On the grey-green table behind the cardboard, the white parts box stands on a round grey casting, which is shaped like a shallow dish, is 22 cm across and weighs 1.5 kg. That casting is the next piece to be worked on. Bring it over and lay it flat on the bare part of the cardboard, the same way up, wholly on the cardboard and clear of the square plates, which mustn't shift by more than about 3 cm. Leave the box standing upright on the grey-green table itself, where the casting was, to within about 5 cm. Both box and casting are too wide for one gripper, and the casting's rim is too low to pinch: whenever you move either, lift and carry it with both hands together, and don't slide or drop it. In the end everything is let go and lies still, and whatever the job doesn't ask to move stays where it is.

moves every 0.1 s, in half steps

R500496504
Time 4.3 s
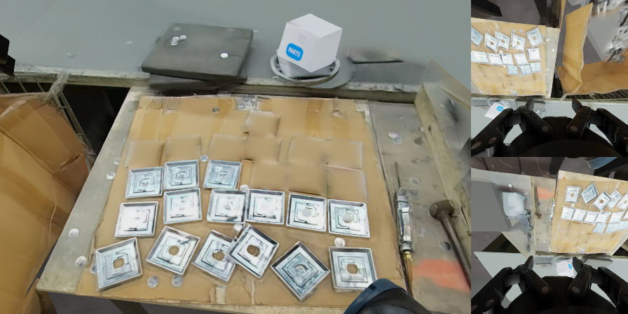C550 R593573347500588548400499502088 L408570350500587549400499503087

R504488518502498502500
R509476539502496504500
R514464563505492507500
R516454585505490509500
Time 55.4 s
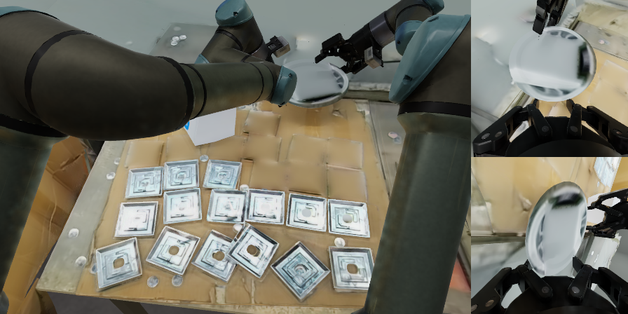C550 R560655464438575520422438491088 L525662439539591516540499408065

R489492473500492502500 L511484471
R489492473500492502500 L511486471502496498500
R489492473500494500500 L512484468502494498500
R489492473500494500500 L512486468502494498500
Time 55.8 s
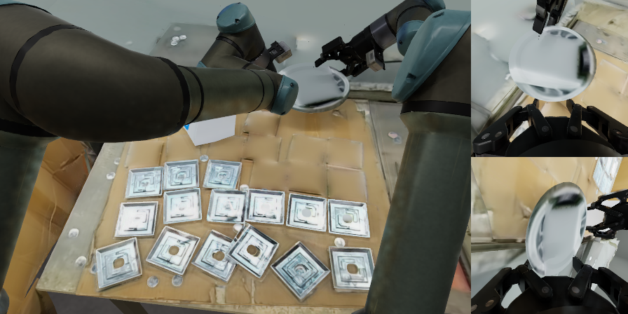C550 R560655459437575518423438488088 L526662433538591517543499410065

R489494473500494502500 L513486470504494498500
R489492473500492502500 L511486473504496498500
R489492473500494502500 L511484471504494498500
R489492473500494502500 L511484471504494498500
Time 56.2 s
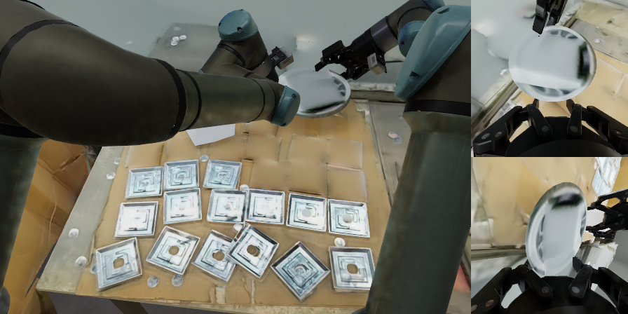C550 R559656455436575515423438485088 L526663427537591519547500412065

R488494471500494502500 L513486470503494496500
R488492471500492502500 L511486473503496496500
R488492471500494502500 L511486473502496498500
R488494471500494500500 L511484471502496498500
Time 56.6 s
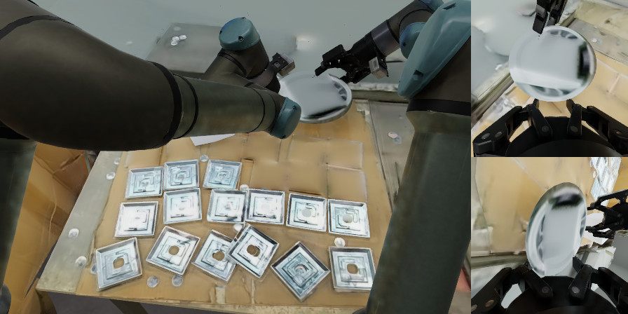C550 R558656450435575513424438482088 L526663421537591521550500413065

R488494471500494500500 L513484470502494498500
R488494469500494500500 L511484471503496496500
R488492471500494502500 L511486471504496498500
R488494469 L511486471504496498500
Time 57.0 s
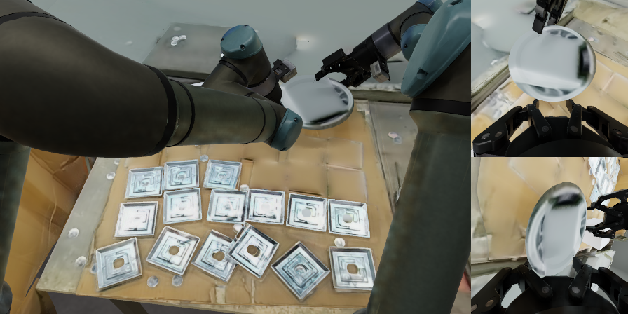C550 R558656446435575511424438479088 L526663416536591522552499415065

R488494471500494502500 L511486473
R490494471 L511486473502496496500
R490494469500494502500 L511484473
R490496467 L511488471503496496500
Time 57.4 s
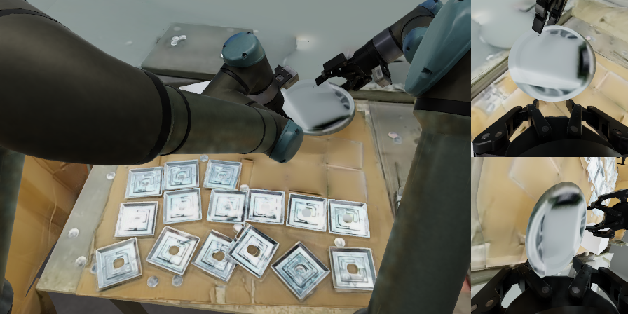C550 R557656440435575509425438477088 L527663409536591522555499417065

R490498467498496500500 L509490473
R490504471 L509494475504498498500
R490508471498496500500 L509496477
R491512477 L510502481502498498500
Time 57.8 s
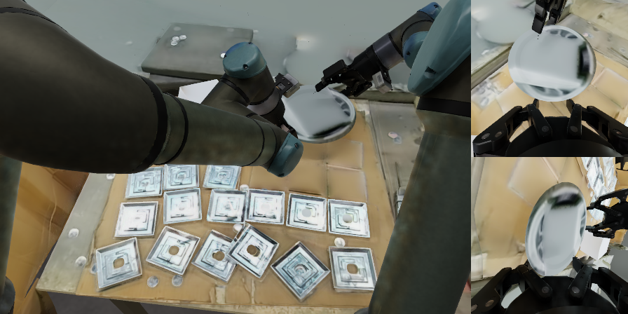C550 R556657436435575508425438476088 L527665405535591523556500417065

R493514479 L510504485
R494516487 L509508493
R493518489 L510510497
R493518493 L508512501
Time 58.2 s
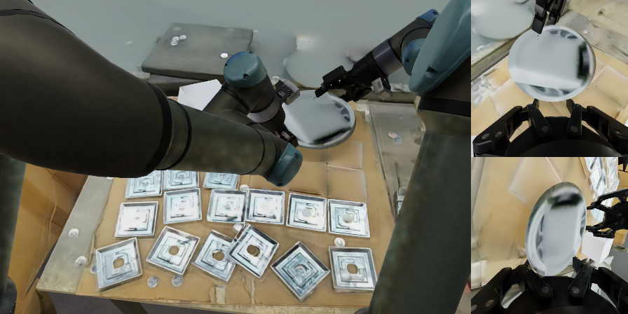C550 R556661434435576507425438475088 L527668402535591524557500418065

R493524493 L506512499
R495520495 L506508501
R496516497 L506506503
R496510498 L508502503
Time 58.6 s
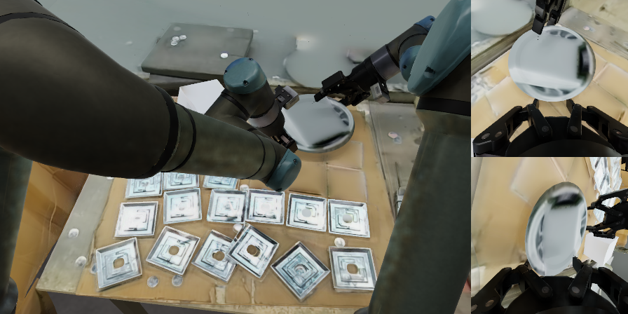C550 R556664433435575507425438475088 L527671402535591524557500418065

R496508497 L506502503
R496504497 L506498503
R496504497 L506500503
R496504498 L506498501
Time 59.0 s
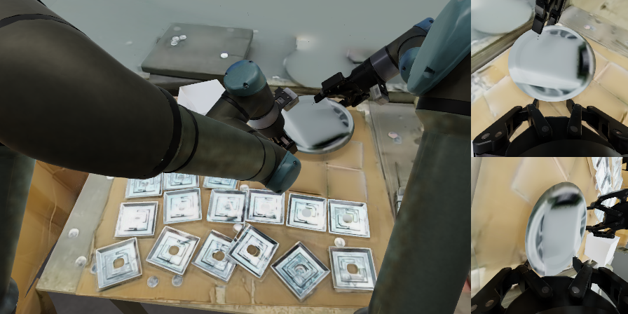C550 R556665433435575507425438475088 L527672402535590524557500418065

R498504498 L504498502
R504498503 L495494495
R511494509 L489492491
R516484512 L482482488
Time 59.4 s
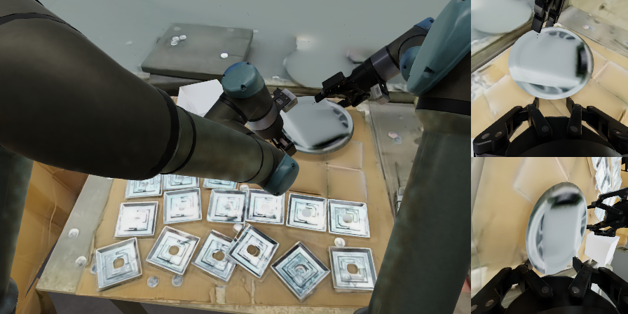C550 R557665434434575507426438476088 L526672401536590524557500418065

R518476512 L483474490
R513470508 L485468492
R513464508 L489468493
R509462505 L492466497
